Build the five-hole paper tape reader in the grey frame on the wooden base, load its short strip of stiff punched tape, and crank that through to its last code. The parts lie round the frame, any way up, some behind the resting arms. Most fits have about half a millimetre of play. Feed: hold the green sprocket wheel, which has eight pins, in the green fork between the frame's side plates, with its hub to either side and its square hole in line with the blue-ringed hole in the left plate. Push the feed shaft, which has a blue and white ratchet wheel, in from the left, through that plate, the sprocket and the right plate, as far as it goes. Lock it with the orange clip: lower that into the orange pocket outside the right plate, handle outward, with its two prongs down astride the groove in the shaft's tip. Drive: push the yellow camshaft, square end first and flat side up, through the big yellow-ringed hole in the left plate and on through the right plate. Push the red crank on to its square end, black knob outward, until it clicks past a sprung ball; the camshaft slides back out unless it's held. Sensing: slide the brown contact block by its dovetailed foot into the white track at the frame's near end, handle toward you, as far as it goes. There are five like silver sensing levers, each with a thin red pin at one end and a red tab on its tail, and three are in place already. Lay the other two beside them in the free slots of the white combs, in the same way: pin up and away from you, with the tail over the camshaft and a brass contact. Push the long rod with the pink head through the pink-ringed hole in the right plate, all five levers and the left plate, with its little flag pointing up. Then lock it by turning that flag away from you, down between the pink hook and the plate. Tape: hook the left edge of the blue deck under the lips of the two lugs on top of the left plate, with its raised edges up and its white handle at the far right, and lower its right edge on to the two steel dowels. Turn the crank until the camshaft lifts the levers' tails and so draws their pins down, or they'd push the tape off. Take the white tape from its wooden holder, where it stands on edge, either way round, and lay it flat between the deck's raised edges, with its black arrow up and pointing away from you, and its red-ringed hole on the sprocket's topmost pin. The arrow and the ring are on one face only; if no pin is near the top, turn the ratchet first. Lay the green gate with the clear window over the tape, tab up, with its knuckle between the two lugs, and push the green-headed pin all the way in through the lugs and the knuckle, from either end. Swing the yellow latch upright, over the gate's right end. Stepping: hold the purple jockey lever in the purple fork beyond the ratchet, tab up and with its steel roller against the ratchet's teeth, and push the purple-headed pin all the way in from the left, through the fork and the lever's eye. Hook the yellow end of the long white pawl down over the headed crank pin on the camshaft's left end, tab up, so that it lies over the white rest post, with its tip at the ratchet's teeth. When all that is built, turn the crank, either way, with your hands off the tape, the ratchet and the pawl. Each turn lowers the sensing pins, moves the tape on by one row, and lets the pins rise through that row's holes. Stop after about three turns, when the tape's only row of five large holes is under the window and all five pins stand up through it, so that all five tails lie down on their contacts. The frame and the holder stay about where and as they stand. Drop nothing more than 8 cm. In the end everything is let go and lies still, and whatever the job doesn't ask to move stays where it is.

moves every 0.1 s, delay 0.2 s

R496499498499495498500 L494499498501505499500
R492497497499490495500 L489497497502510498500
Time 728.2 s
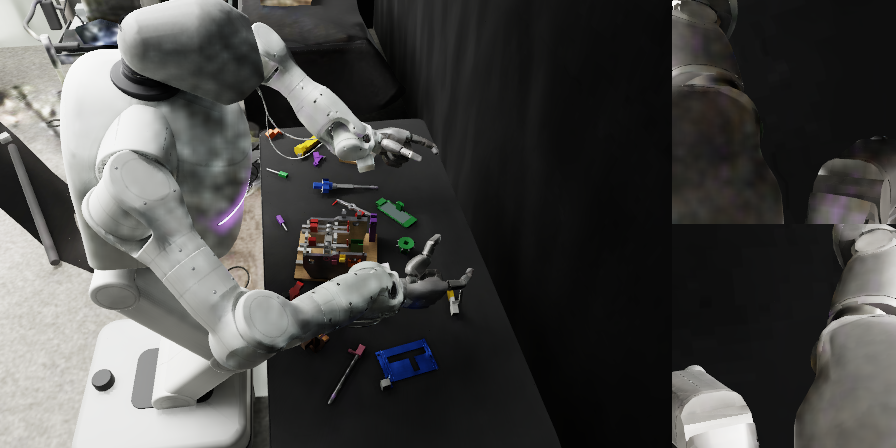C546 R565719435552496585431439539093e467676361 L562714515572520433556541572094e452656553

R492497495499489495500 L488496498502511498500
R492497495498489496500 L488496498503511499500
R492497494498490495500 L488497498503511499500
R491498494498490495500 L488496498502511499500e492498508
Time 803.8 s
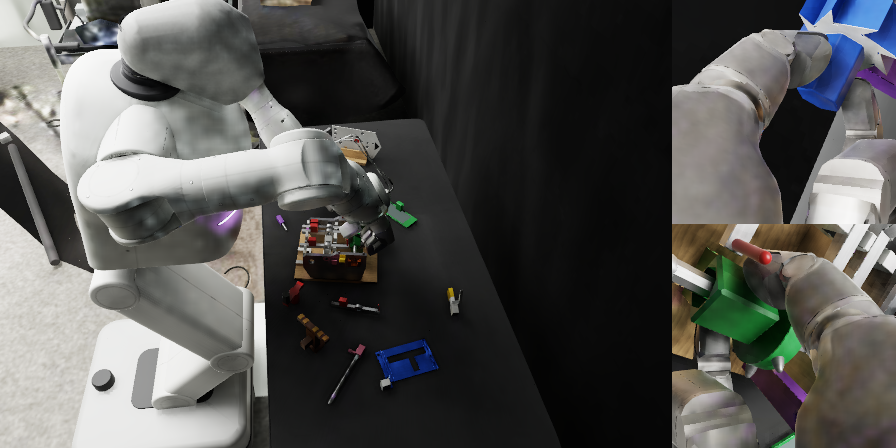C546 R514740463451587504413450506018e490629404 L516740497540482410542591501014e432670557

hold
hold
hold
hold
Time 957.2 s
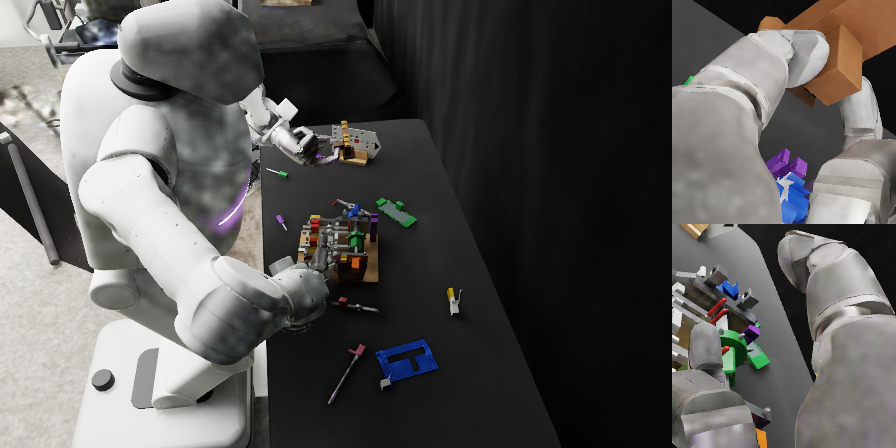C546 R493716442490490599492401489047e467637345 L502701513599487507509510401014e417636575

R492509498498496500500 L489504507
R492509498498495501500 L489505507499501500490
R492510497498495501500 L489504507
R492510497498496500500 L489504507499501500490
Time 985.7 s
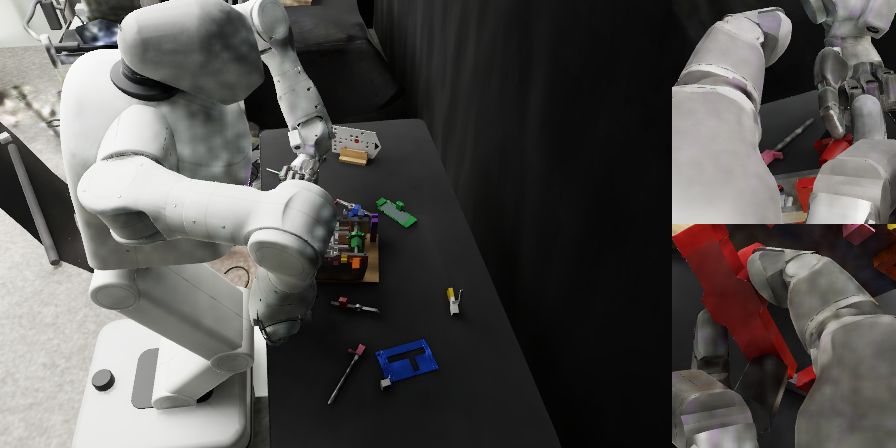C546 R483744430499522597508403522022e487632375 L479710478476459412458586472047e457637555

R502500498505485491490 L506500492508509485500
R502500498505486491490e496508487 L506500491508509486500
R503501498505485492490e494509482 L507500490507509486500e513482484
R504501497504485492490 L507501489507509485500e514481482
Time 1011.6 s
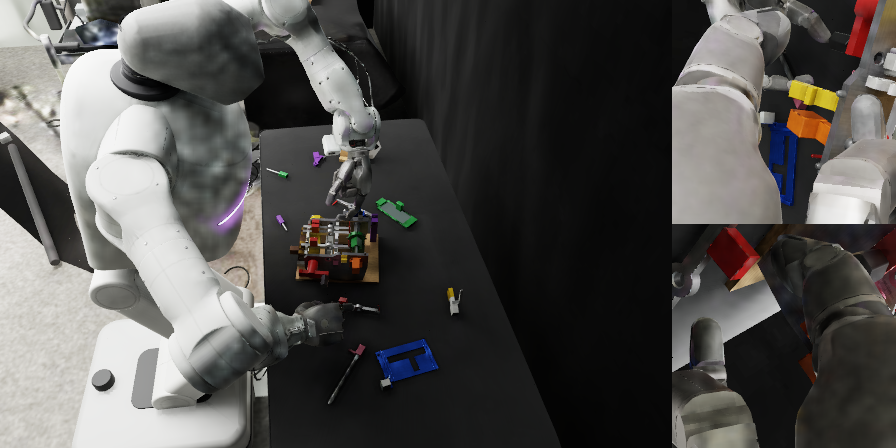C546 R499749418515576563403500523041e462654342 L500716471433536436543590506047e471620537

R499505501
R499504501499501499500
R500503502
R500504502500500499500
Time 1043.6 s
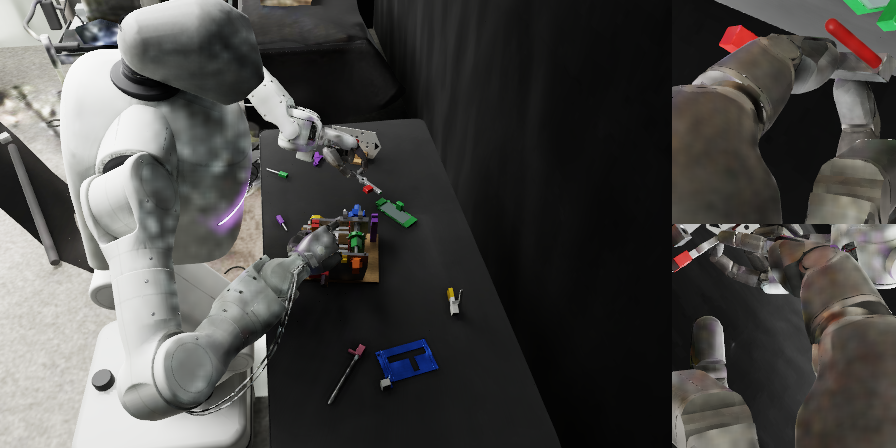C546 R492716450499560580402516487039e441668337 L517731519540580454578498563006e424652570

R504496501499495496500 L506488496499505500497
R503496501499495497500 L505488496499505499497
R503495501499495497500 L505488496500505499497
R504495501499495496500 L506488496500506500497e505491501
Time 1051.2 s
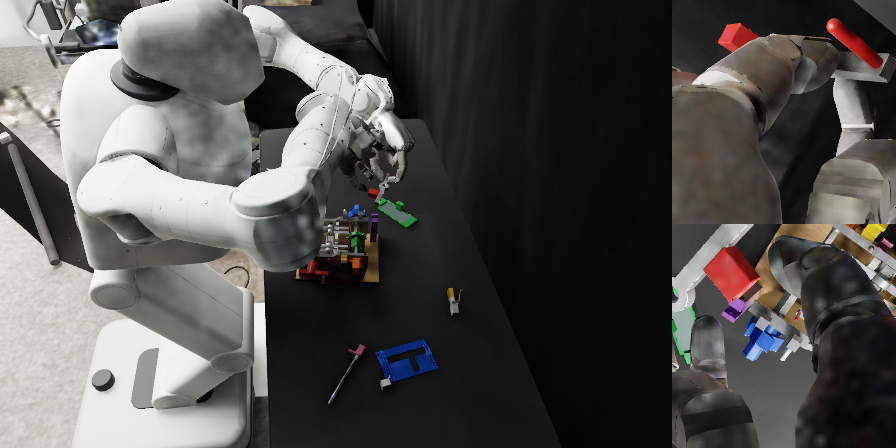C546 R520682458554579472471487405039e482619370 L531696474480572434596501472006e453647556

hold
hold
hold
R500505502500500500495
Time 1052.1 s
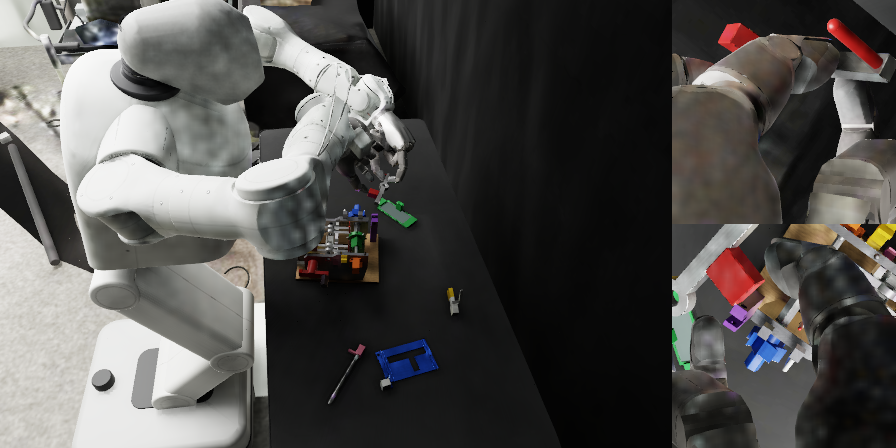C546 R520686459555578470470485406037e483618374 L531696474480572434596501472006e453647556

R500505501e500494505
R501503501
R501504501
R501505501
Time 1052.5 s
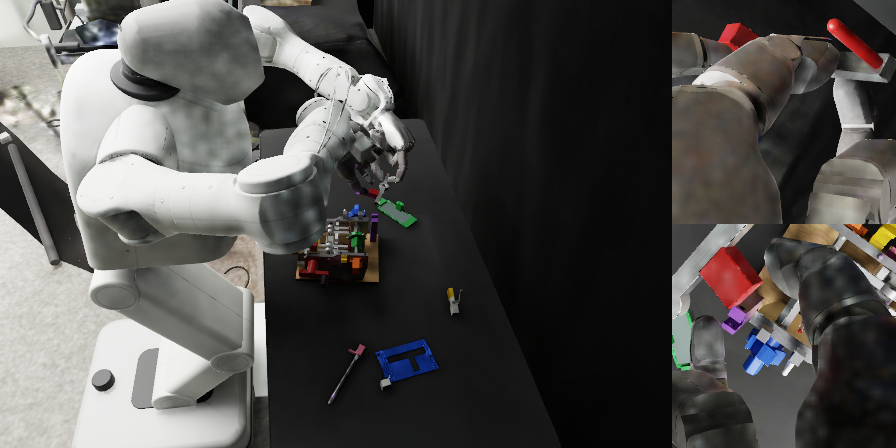C546 R520688460555578470470485406037e484617375 L531696474480572434596501472006e453647556

R501504500
R501504500
R501504501
R501503501
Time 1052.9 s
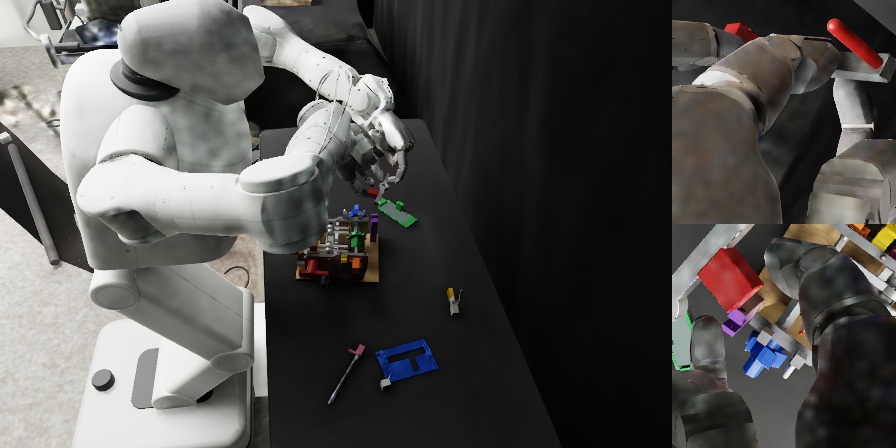C546 R521690460555578470470485406037e484618376 L531696474480572434596501472006e453647556

R501503500e499495503
R501503500e499495503
R502502500
R502503499
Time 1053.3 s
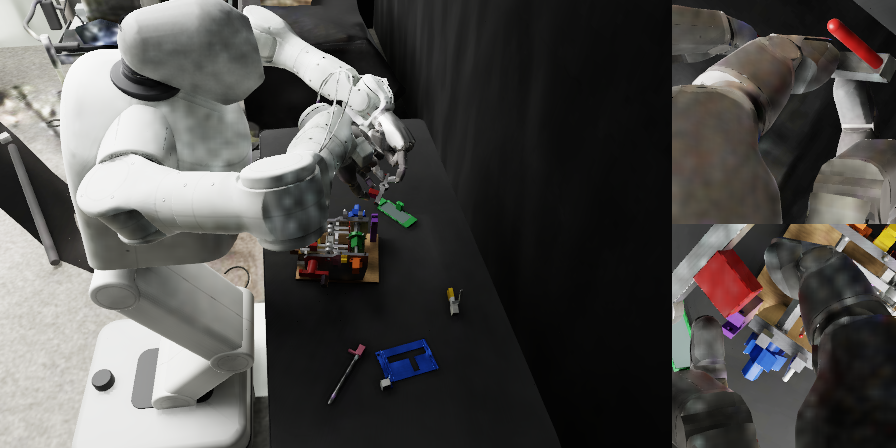C546 R521691460555578470470485406037e484617376 L531696474480572434596501472006e453647556

R501503499
R501503500
R502503500
R502502499
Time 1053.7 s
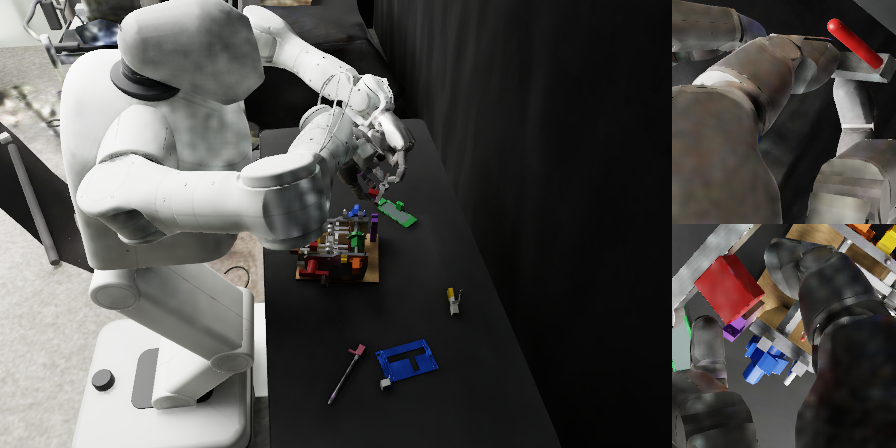C546 R522692460555578470470485406037e484617377 L531696474480572434596501472006e453647556

hold
hold
R500500500500500499465
R500500500500500499465
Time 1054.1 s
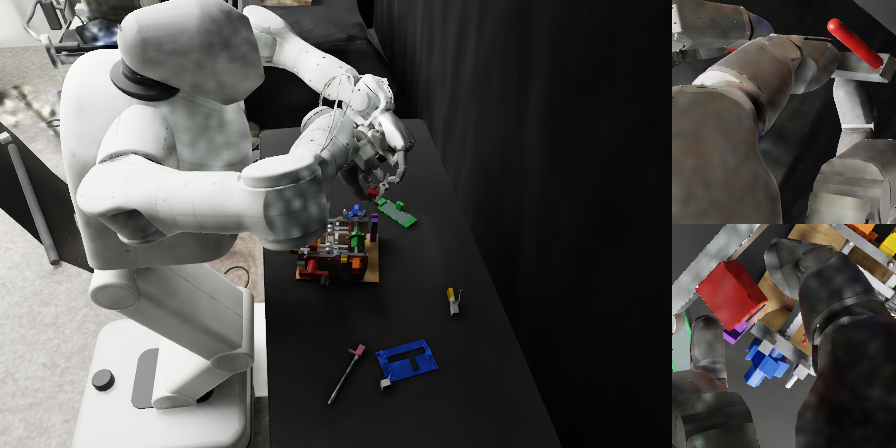C546 R522693460555578470470485406037e484618377 L531696474480572434596501472006e453647556

R499501500500500500486
R499501500500500500486
R500500499499500500486
hold
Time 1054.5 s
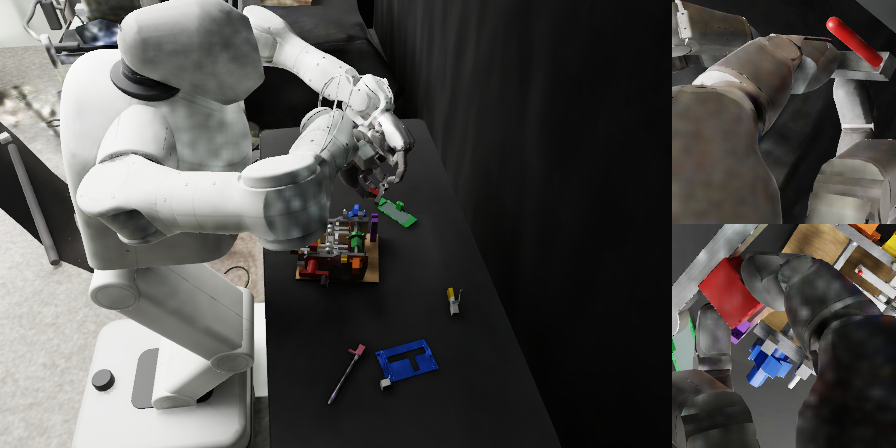C546 R522693460556577470470486406016e484618377 L531695473480572434596501472006e453647556

hold
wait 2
L500500501501500500521
L500500501501500500521
L500500500500500500513
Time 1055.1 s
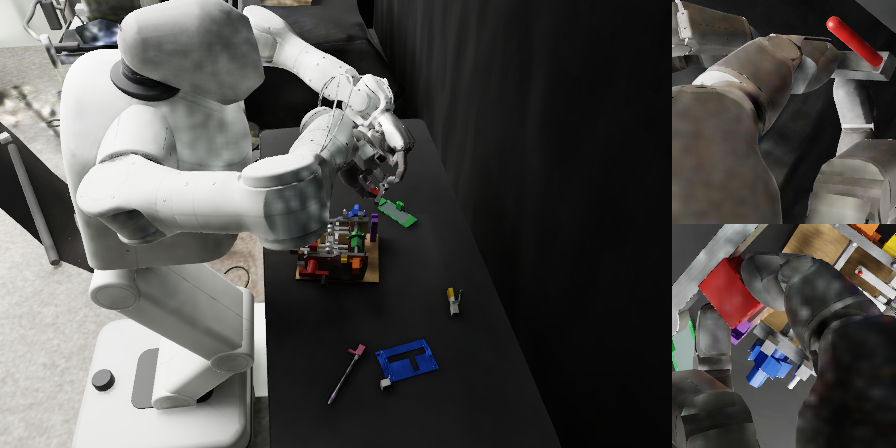C546 R522693460556577470470485406016e484618377 L531695473480573434596501472009e453647556

hold
hold
hold
hold
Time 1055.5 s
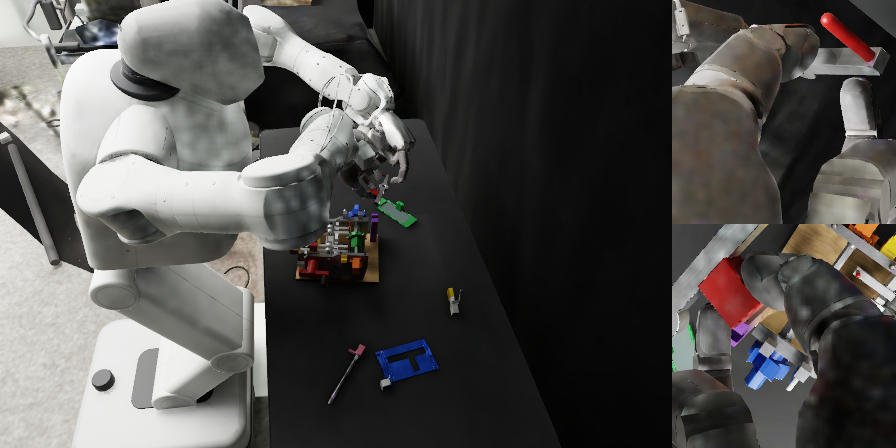C546 R522693460556577470470485406016e484618377 L531695474480573434596501472022e453646557

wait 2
L501494505
L502489510
L504486512
L504487511
L504487511
L503487512
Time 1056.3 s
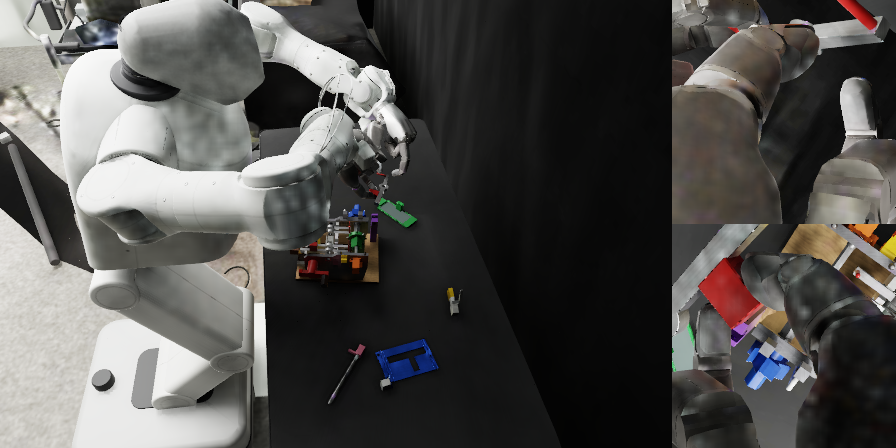C546 R522693460556577470470485406016e484618377 L532691478480573435596501472022e452644558

L502492507
L501497501
hold
hold
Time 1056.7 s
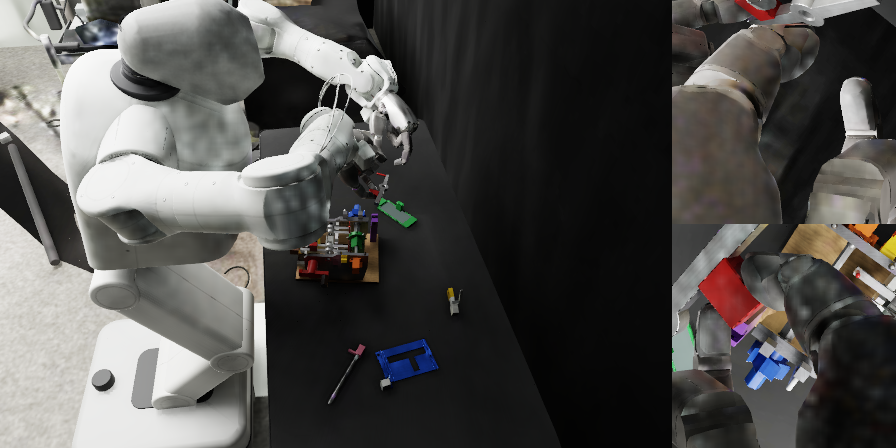C546 R522693460556577470470485406016e484618376 L533687481480573435596501472022e452643559

hold
R495504501507499505490
R491509502513498510490
R496506500508499506490
R495505500508500506490
R491508502513500509490
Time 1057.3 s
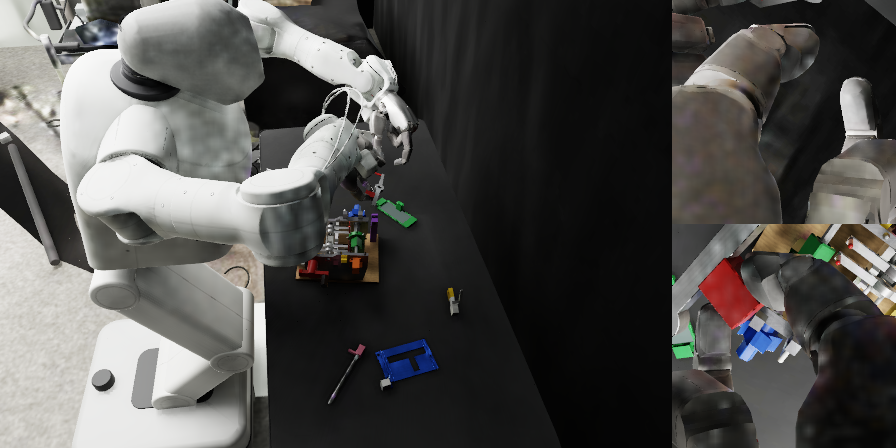C546 R520695460550584480473493404016e483622371 L533687481480573434596501472022e452643559

R491510501514500511490
R492509500514501511490
R491509500514503510490
R491509501514503510490
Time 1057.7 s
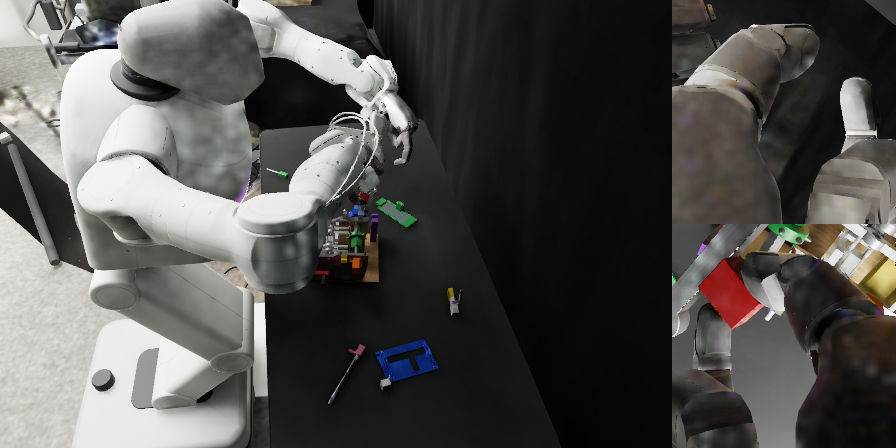C546 R516698461536593498473509404016e481628364 L533687481480573434596501472022e452643559

R491509501514504510490
R491509500514505511490
R491510500513506511490
R491510500513507510490
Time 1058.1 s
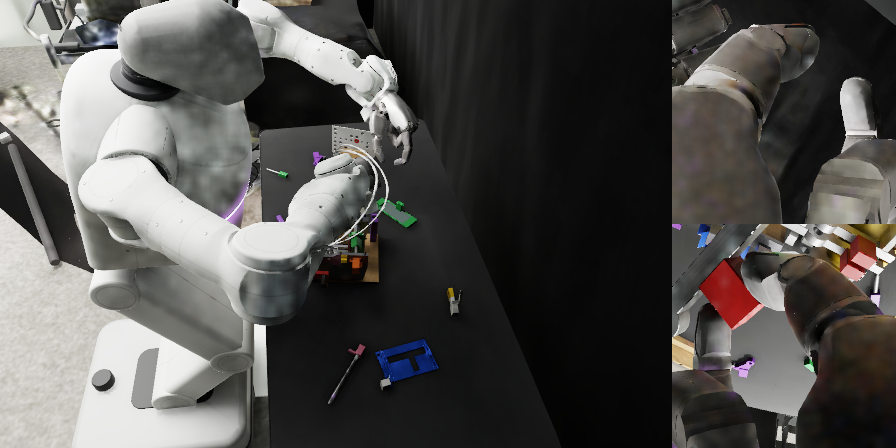C546 R512702461521596518465524410016e478636357 L533687481480573434596501472022e452643559

R491509501513507510490
R491509501512508511490
R491510501511509511490
R491510501510509511490
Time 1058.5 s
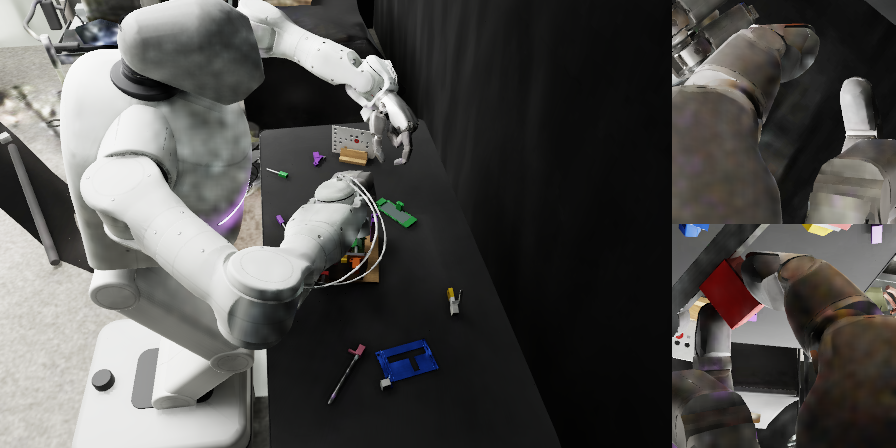C546 R508706462508594534450534420016e474643352 L533687481480573434596501472022e452643559

R491510500510510511490
R491510500510511510490
R490510501509511510490
R490510501508512511490
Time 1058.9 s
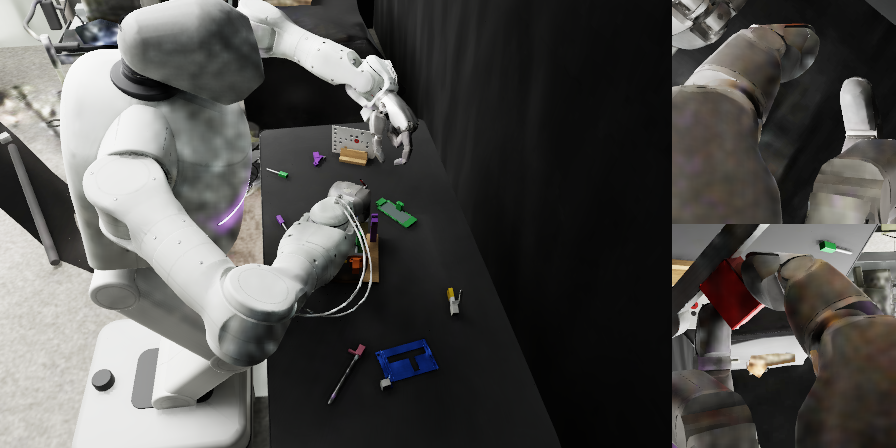C546 R504711462500588548433536435016e471649350 L533687481480573434596501472022e452643559

R490510501507512511490
R490510501507512511490
R491510501507513511490
R491510500506513510490
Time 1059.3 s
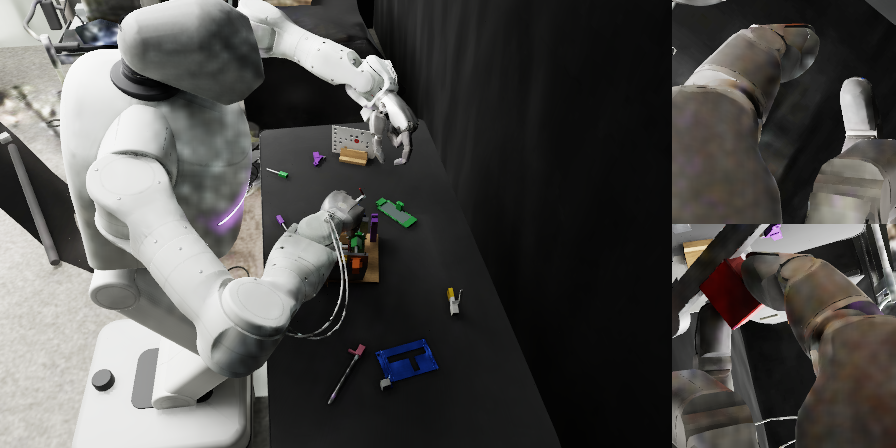C546 R499715463495581559417530452016e468654348 L533687481480573434596501472022e452643559

R494506500503507506490
R494506500502507506490
R492508501504512509490
R494506501503508506490
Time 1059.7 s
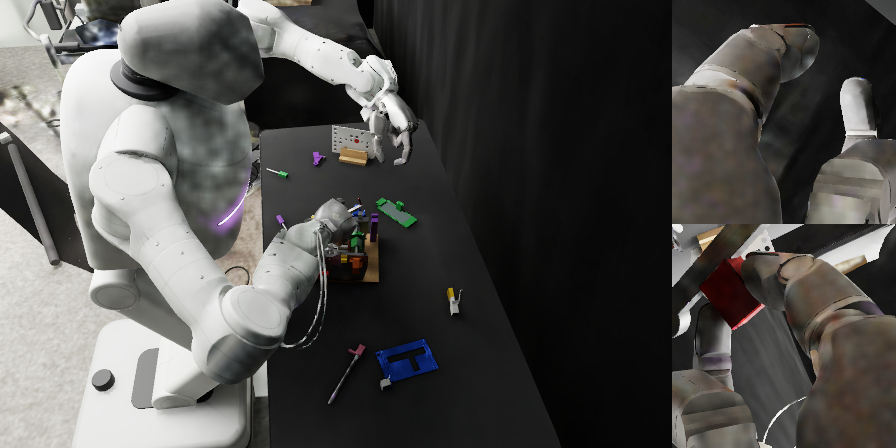C546 R496718463496576565408522467016e467658348 L533687481480573434596501472022e452643559

R494505501501507506490
R493507501502510508490
R493506501502508506490
R494505501501507506490
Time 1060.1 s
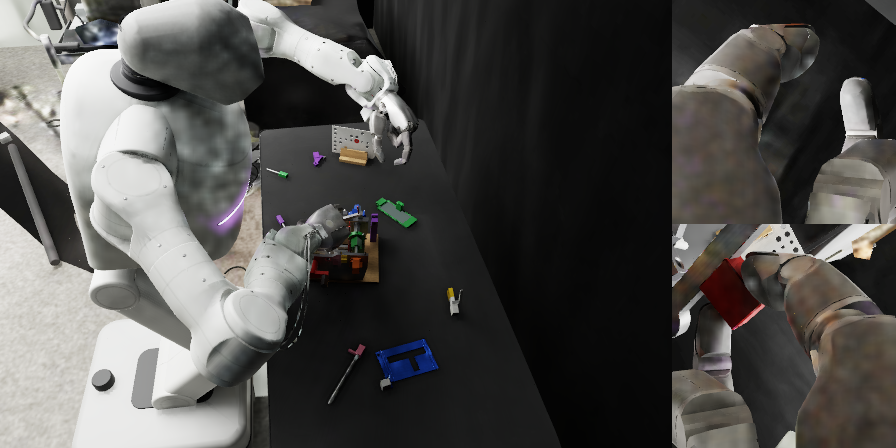C546 R493721464497573568402513482016e466661349 L533687481480573434596501472022e452643559

R494506501501508506490
R494505502501508505490
R494504502501506505490
R496505501501504503490
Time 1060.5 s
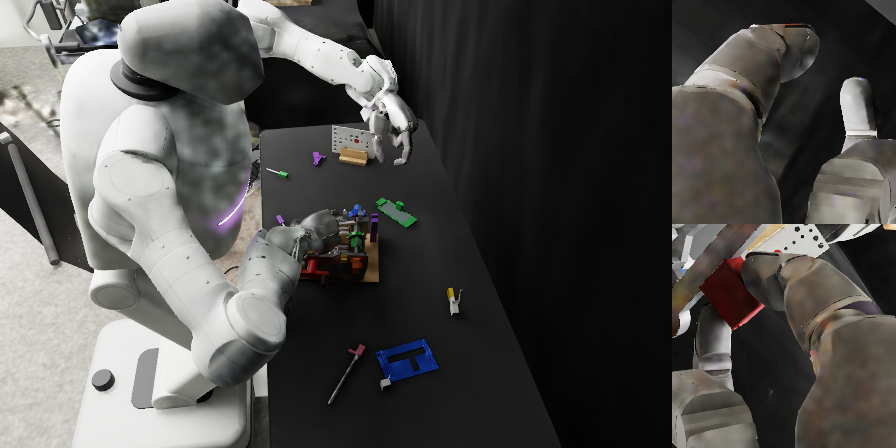C546 R491723464499572569400504494016e466664350 L533687481480573434596501472022e452643559

R498506500500503502490
R499505499
R499505499500502502490
R499505500
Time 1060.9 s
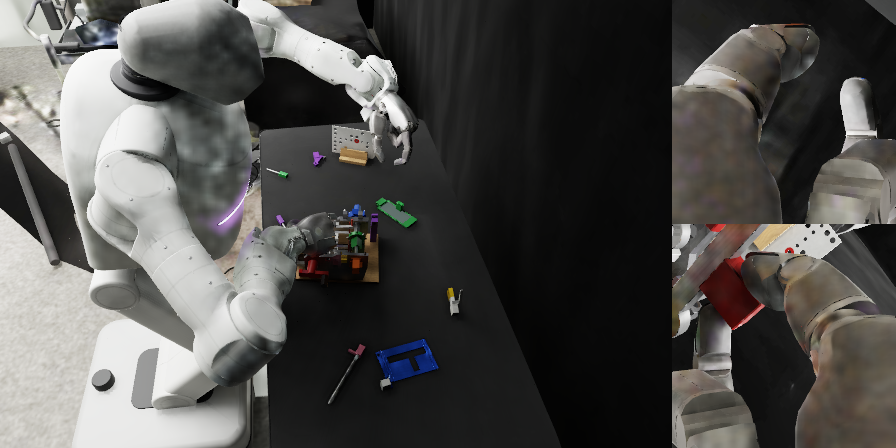C546 R490725464499572570400501498016e466666351 L533687481480573434596501472022e452643559

R499504500500502501490e495507500
R499503500e495507499
R499504499500502501490
R499504499
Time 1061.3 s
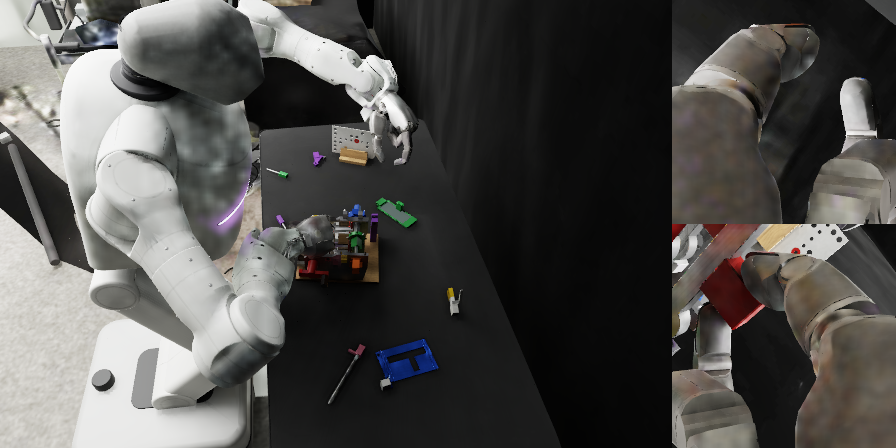C546 R489727465499571570400499500016e464668351 L533687481480573434596501472022e452643559

R499504499500502501490
R499504499500502502490
R499505499
R499504500499502501490e480518496
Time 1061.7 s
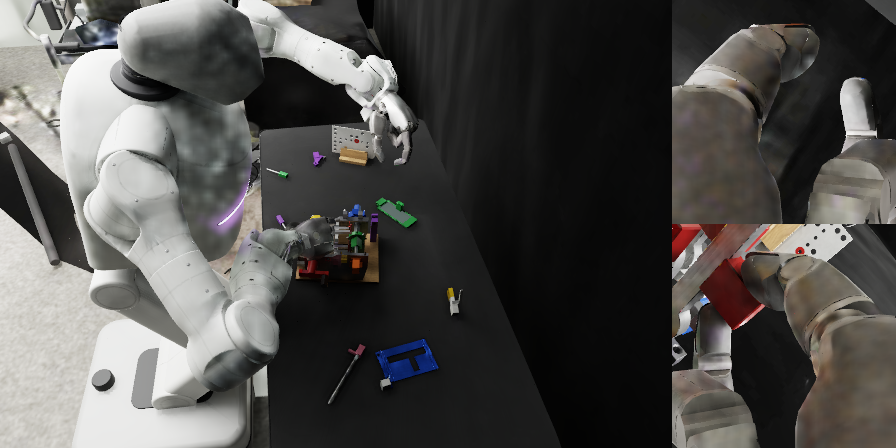C546 R489728464499571571400497502016e461672350 L533687481480573434596501472022e452643559

R499503500e473523496
R496507497499502502490
R499503499
R499503499
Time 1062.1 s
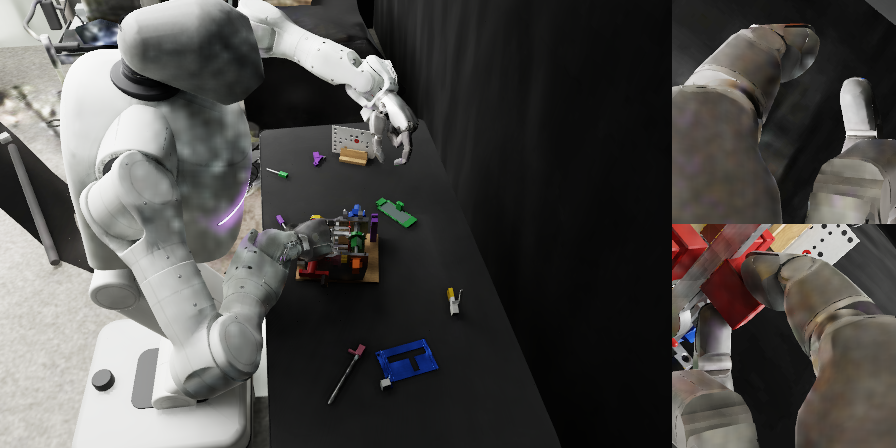C546 R489729464500571570400496505016e454678349 L533687481480573434596501472022e452643559

hold
hold
hold
L495504500501501502526
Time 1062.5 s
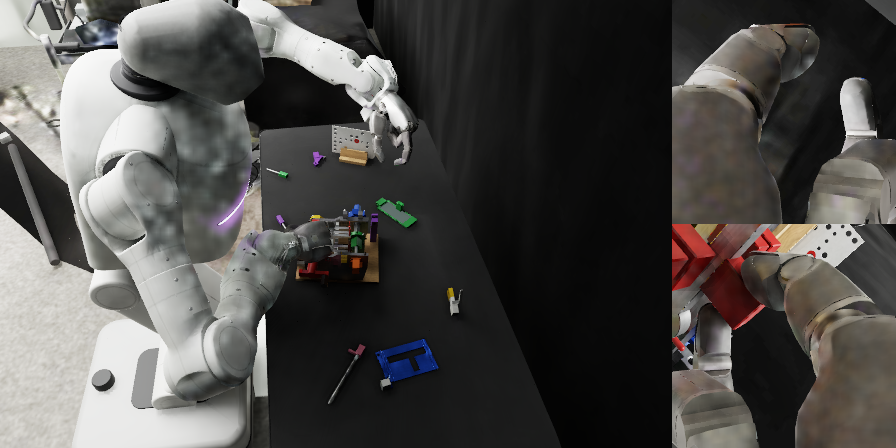C546 R488730464500572570400495505016e452680349 L533687481480573434596501472022e452643559

L491508500502502503526
L489509500503502504512
L489509500503503504500
L490508500503503503500
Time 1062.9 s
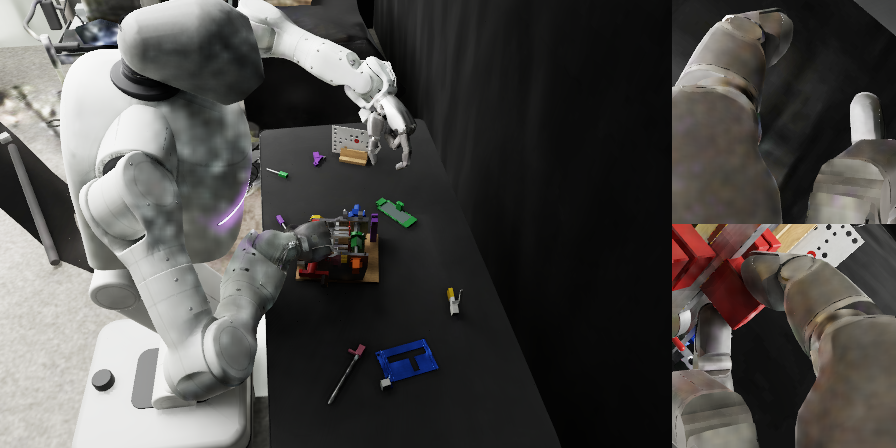C546 R488730464500572570400495505016e452680349 L530690481475573437595506470047e452643559

L489508499503502503500
L491507500502502503500
L491508501502502503500
L490509500503502503500
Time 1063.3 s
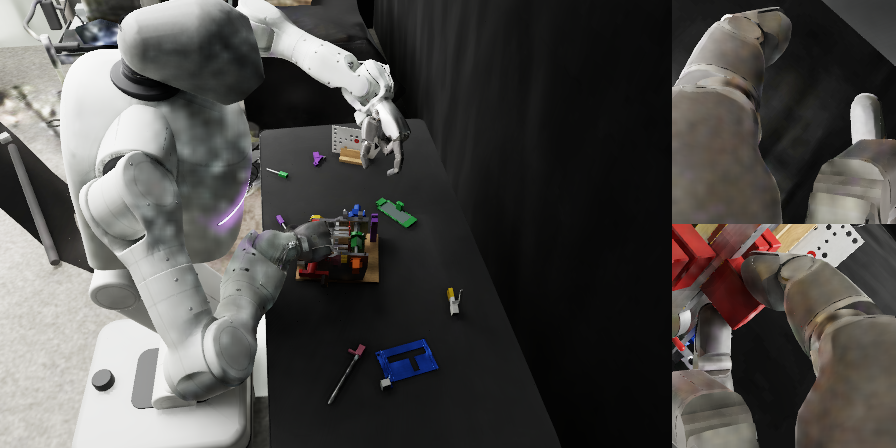C546 R488730464500572570400496505016e452680349 L526693480469574440594512467047e451642559

L489509500504502504500
L489509500504502504500
L490509500503502503500
L490509500503502503500
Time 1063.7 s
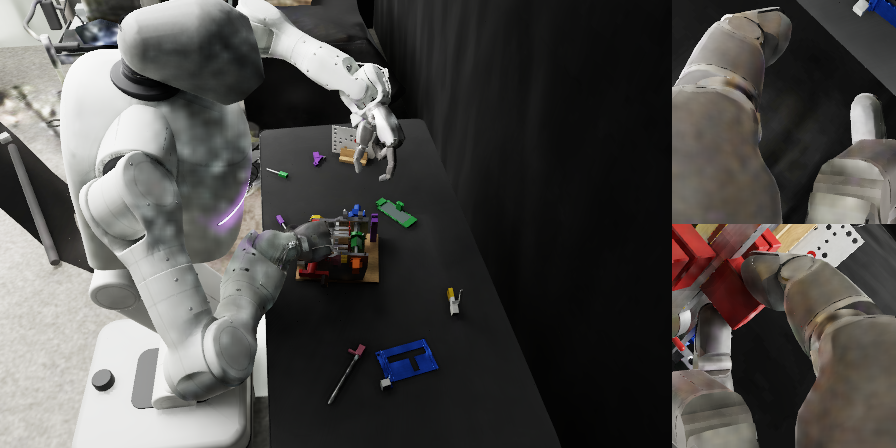C546 R488730464500572570400496505016e452680349 L521696480463575445592519465047e451642559

L492507500503501503500
L492507500503501503500
L490508500503502503500
L489508500504502503500
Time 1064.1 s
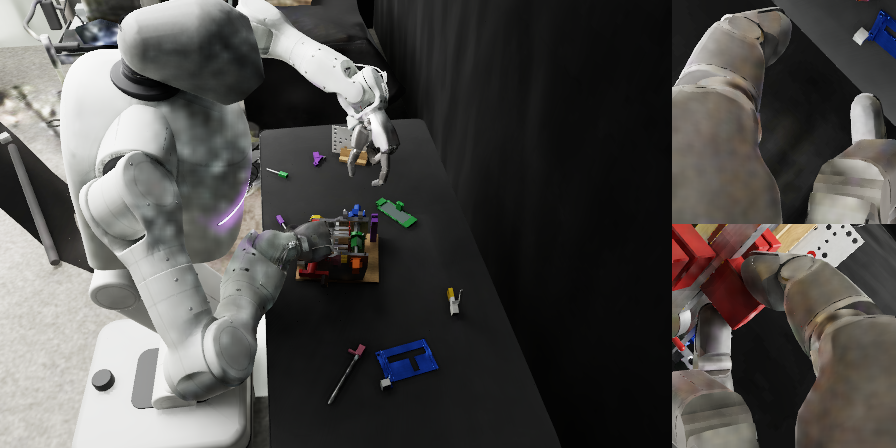C546 R488730464500572570400496505016e452680349 L517700480459575449590525464047e451642559

L489509500504502504500
L489509500504502504500
L489509500504501503500
L493505500502501502500
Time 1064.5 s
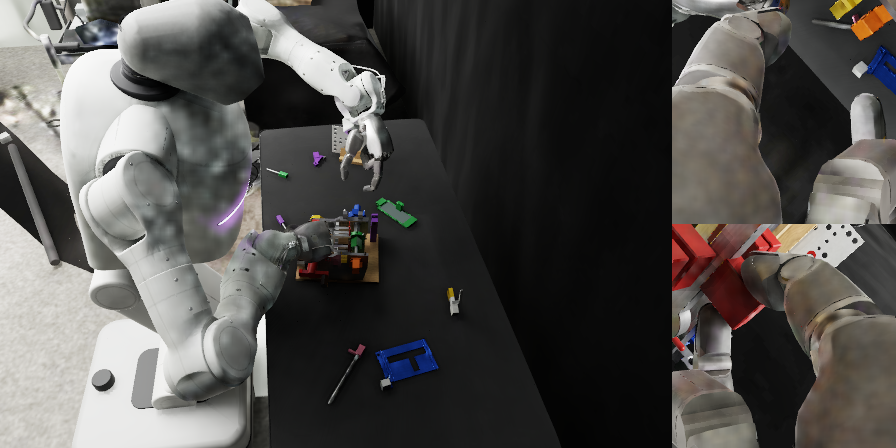C546 R488730464500572570400496505016e452680349 L512703480453575454587532463047e451642559

L493505500502501503500e502495499
L490508499503501504500
L490508499504501503500
L489508500504502503500
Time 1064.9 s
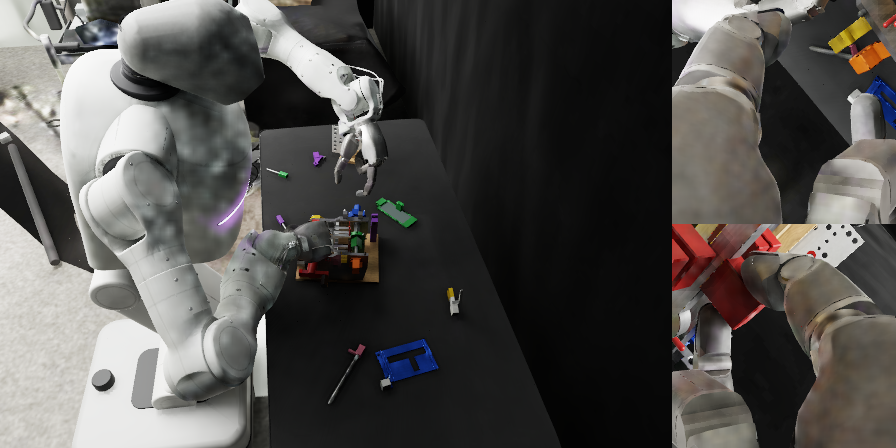C546 R488730464500572570400496505016e452680349 L509706480449575458585538463047e452642559

L490507500503502503500
L492506499503501503500
L493506499503501503500
L493506499502501502500
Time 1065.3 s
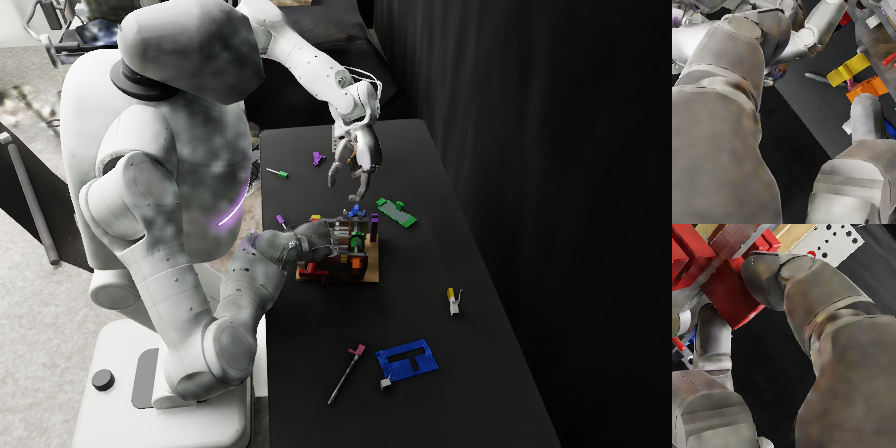C546 R488730464500572570400496505016e452680349 L504709479444575463582543464047e452642559

L493505500502500502500
L494504500502500502500
L495504500502501502500
L495504500
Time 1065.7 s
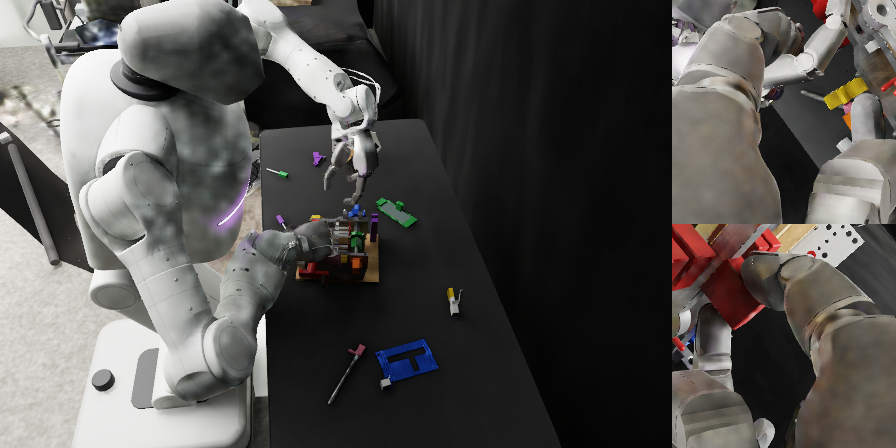C546 R488730464500572570400496505016e452680349 L502711479442574466581547465047e452642559

L495503500501500502500
L496503500502500502500
L497503500
L497503499501500501500
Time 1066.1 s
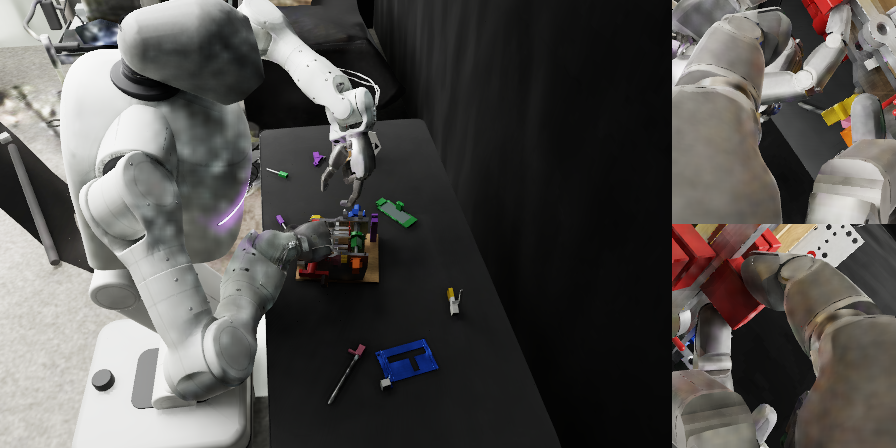C546 R488730464500572570400496505016e452680349 L500713479440573469579550465047e453642558

L497503500
L496502500501501501500
L496502500
L497502500501500501500
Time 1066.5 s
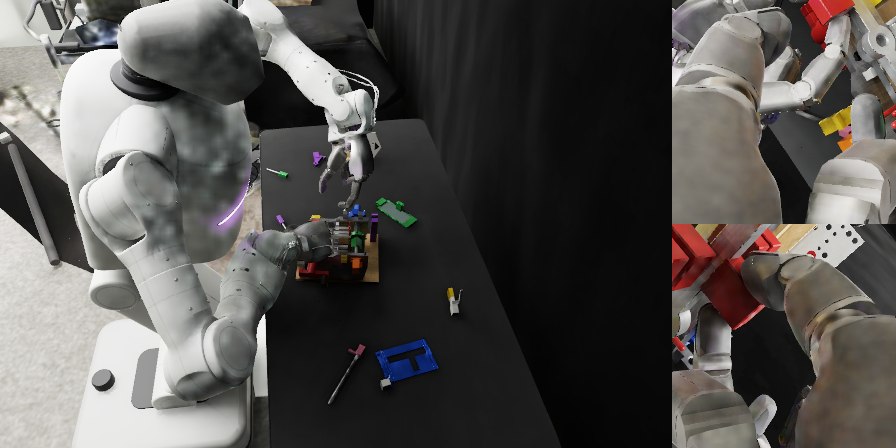C546 R488730464500572570400496505016e452680349 L499714479439573470578552466047e453642558

L498503500
L497503500501500501500
L497503500502500501500
L497502500
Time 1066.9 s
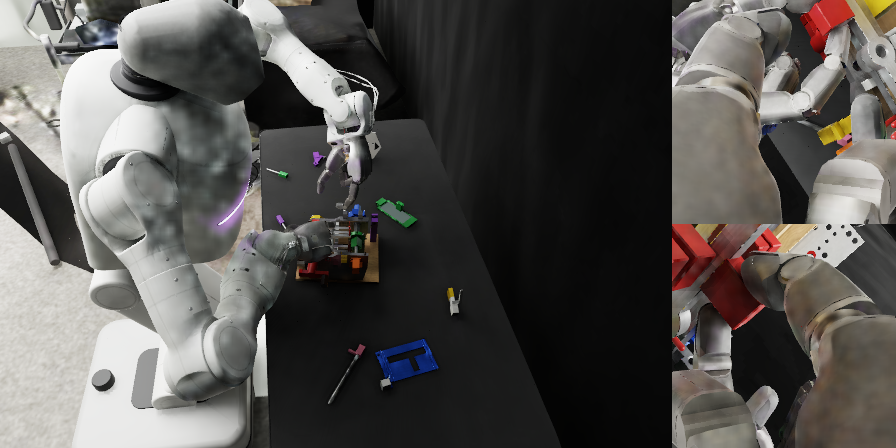C546 R488730464500572570400496505016e452680349 L498715479438573471578553466047e453642558

L496502499501501501500
L498502500
hold
hold
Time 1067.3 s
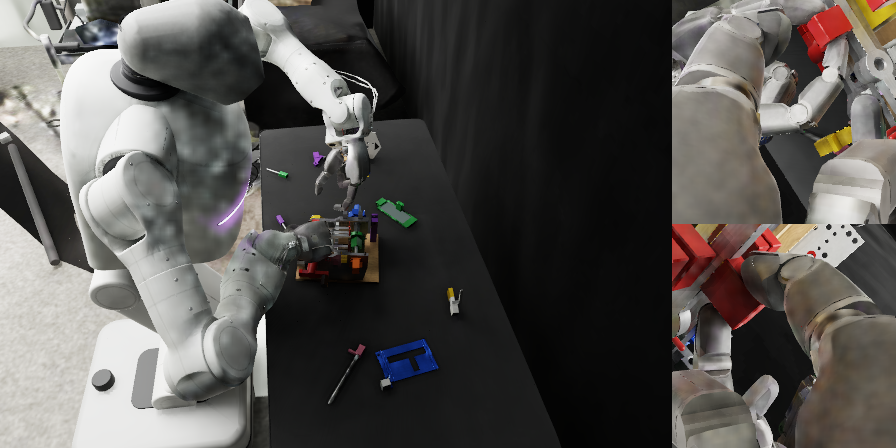C546 R488730464500572570400496505016e450681349 L496715479437572473577555467047e453643558

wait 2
R499501500501503500490
R498502500502505500490
R495505500502503502490e480513502
R498502500
hold
